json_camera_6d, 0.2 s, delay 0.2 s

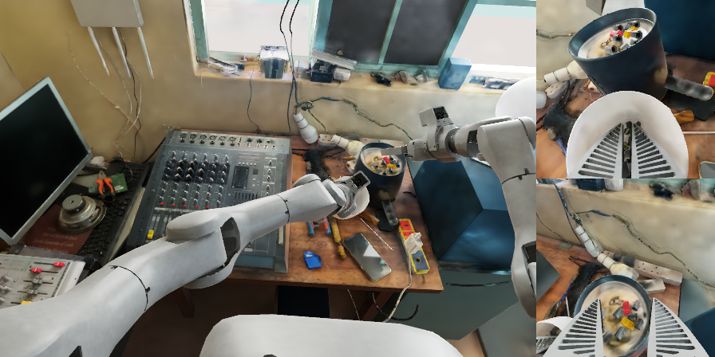R 388 -87 1010, -23 -1 97, 96 -20 22, 75. L 254 58 1054, 38 3 92, 58 77 -26, 10. Camera 888, 3 -66 -75
{"right": {"position": [0.388, -0.087, 1.010], "rotation": [-0.189, -0.980, -0.053, 0.956, -0.196, 0.219], "gripper": 0.075}, "left": {"position": [0.254, 0.058, 1.054], "rotation": [0.719, -0.637, -0.278, 0.582, 0.770, -0.262], "gripper": 0.010}}

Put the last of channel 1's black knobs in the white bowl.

{"right": {"position": [0.388, -0.088, 1.010], "rotation": [-0.191, -0.980, -0.056, 0.955, -0.199, 0.220], "gripper": 0.076}, "left": {"position": [0.258, 0.058, 1.062], "rotation": [0.725, -0.630, -0.278, 0.574, 0.776, -0.261], "gripper": 0.025}}
